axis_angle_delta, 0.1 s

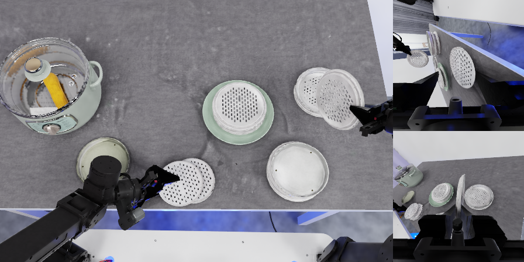R 334 -354 182, 61 55 -57, 45 -83 -33, 9. L 188 88 52, 24 -81 -53, -16 51 -85, 87. Camera -1 -3 884, 37 2 -93, 0 -100 -2

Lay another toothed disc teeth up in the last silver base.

right position: -1.2 0.8 1.2; rotation: 0.70 0.56 -0.44 18.9; gripper: 0.0
left position: 0.4 -0.5 0.1; rotation: -0.42 -0.72 0.56 0.9; gripper: 8.8
